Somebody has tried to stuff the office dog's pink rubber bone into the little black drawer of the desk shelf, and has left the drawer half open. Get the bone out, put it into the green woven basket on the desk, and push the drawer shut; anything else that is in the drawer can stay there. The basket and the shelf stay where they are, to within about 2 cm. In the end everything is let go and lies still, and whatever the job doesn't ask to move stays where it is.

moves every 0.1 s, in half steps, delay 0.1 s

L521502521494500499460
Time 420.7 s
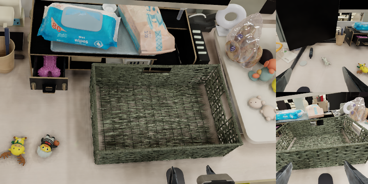C557 R567691317484515598598510514089 L417686296486508599599495515090

L543504543487502500460
L532488539496496501475
L526474541500492500494
L535480549493494498500
L543486553490498497500
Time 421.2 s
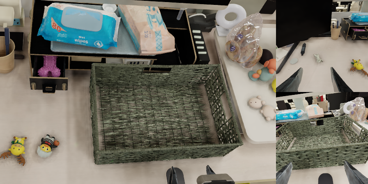C557 R567691317484515598598510514089 L428689305489522597599497512050

L543488553489496498500
L544492554486496498500
L545494556485496497500
L544500554482498496500
L546506553479498499500
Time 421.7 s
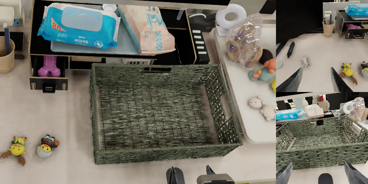C557 R567691317484515598598510514089 L441689319490536593599497512050

L544508552477498500500
L544510552477498500500
L542510551477498500500
L543512550477498500500
L544514552477500500500
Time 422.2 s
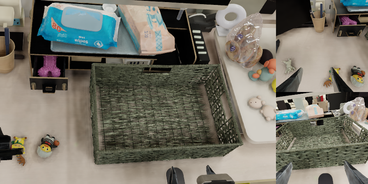C557 R567691317484515598598510514089 L451691331491551586599498512050

L547516552477500500500
L546516550477500500500
L545516549479500499500
L543518550479500499500
L542520551480502500500
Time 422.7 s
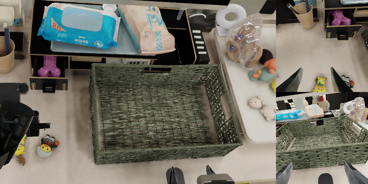C557 R567691317484515598598510514089 L464695347492567574599500511050

L542522551483502501500
L539524551483500501500
L536524551484500499500
L521516527490500500500
L513516523
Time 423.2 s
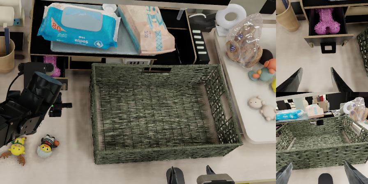C557 R567691317484515598598510514089 L474701359493575566600500510050

L513514530
L514516532
L509512526
L505504516
L501504512
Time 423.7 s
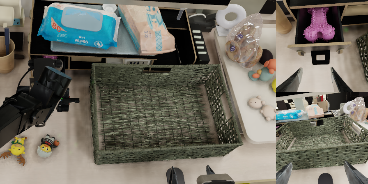C557 R567691317484515598598510514089 L477705365493576565600500510050

L501506512
L500506513
L501504514
L501502514
L500504513
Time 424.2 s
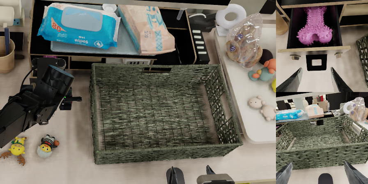C557 R567691317484515598598510514089 L478708367493576565600500510050

L498502511
L499498508
L499494506
L499492506
L499492506
L500492503
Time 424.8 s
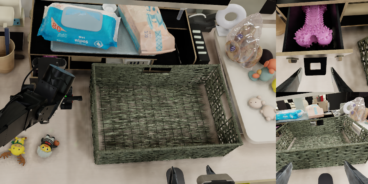C557 R567691317484515598598510514089 L478709368493576565600500510050

L500494503
L498494504
L497494502
L498494504
L498494504
L500494503
L500494503
L498494504
L497490510501500502460
L497486515503500500460
L497488510501500502465
L499490506501500502467
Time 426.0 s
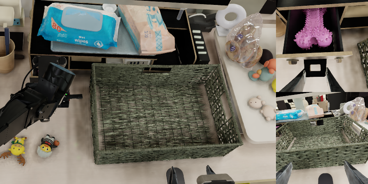C557 R567691317484515598598510514089 L478709369493576565599501510034

L500490493503500500467
L500490480503500500467
L499490468
L499490466
L497488470
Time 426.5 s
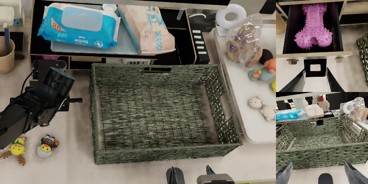C557 R567691317484515598598510514089 L479709365493576565600500510034

L497488480
L497490482
L495490484
L495488484
L496488485
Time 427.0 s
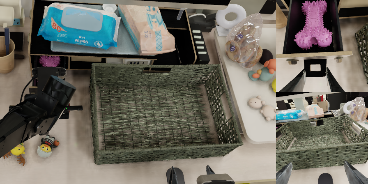C557 R567691317484515598598510514089 L479709360493576565600500510034

L498488484
L496488485
L496488491
L495488496
L493488498
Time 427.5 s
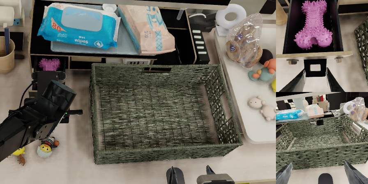C557 R567691317484515598598510514089 L479709358493576565600500510034

L493488498
L494488499
L494488499
L494488499
L496488498
L496488498
L494488499
L494488499
L494488499
L496490498
L497490500
L497490502
L497490502
L497490502
L497490502
L497490502
L498490501
L498490501
L497492502
L497492502
L497490502501500502514
L497490502
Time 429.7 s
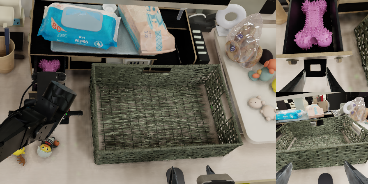C557 R567691317484515598598510514089 L479709357493576565600500510035

L498492501
L500498503501500502491
L500504503501500502490
L500504503501500502495
L500504503
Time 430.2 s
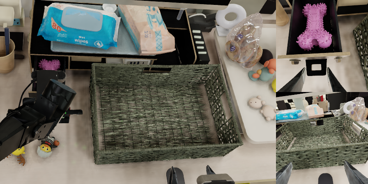C557 R567691317484515598598510514089 L479707357494576565600500509038

L498504504
L498504504
L498480501497498500500
L500456500
L500440507494498499500
L497438512490498497500
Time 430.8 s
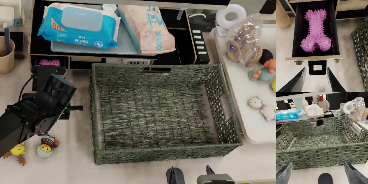C557 R567691317484515598598510514089 L479699358493576565600501510038

L494456532488498497500
L491484547484498499500
L491524554483498501500
L494544555486500501500
L499542531488502501500
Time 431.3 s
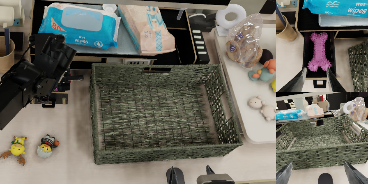C557 R567691317484515598598510514089 L477692372493579560599499513038

L500542523493502500500
L502538529
L505538526
L503538520
L502530519
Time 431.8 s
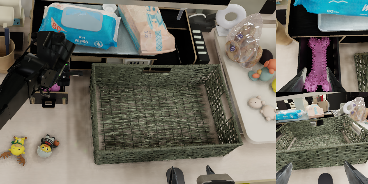C557 R567691317484515598598510514089 L477699377492581558599500513038

L501528517
L503528513
L504526512
L503524510
L503524508
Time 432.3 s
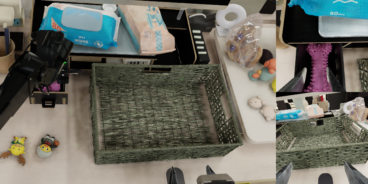C557 R567691317484515598598510514089 L476702381492581559599500513038

L503524508
L503524508
L504520505
L504514502
L504512499
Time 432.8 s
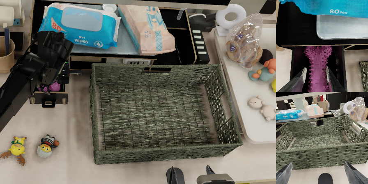C557 R567691317484515598598510514089 L476704382492581559599500513038

L504512499
L504514499
L504514499
L504514499
L504514499
L502514499
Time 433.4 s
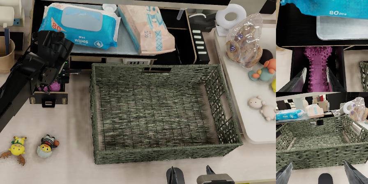C557 R567691317484515598598510514089 L476704382492581559599500513038

L502514499
L504514499
L506510501
L504510499
L502512499
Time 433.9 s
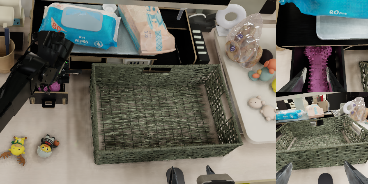C557 R567691317484515598598510514089 L476705382492581559599500513038

L503512500
L506506501
L506508501
L504512499
L503512498
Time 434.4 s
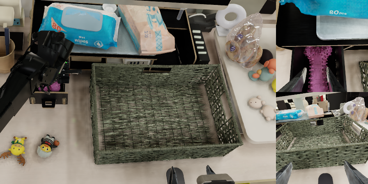C557 R567691317484515598598510514089 L476704382492581559599500513038

L502514499
L503512500
L506508501
L504510499
L504512499
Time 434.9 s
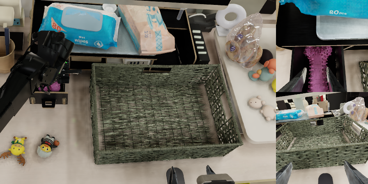C557 R567691317484515598598510514089 L476705382492581558599500513038

L503512500
L503510500
L504510499
L504510499
L503510500
L504506502
L504504502
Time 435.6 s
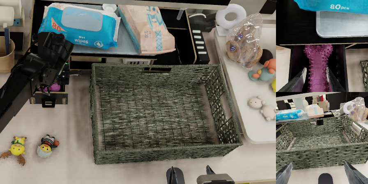C557 R567691317484515598598510514089 L476705382492581558599501513038

L503508500
L504512499
L506510501
L504508499
L504510499
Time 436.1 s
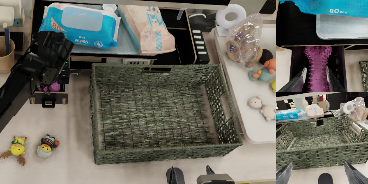C557 R567691317484515598598510514089 L476705382492581558599500513038

L503510500
L504506502
L504506502
L504510499
L503514498
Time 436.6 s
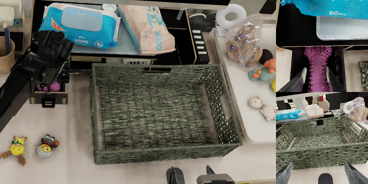C557 R567691317484515598598510514089 L476705382492581558599500513038

L503512500
L504504502
L506504501
L506506501
L503506500
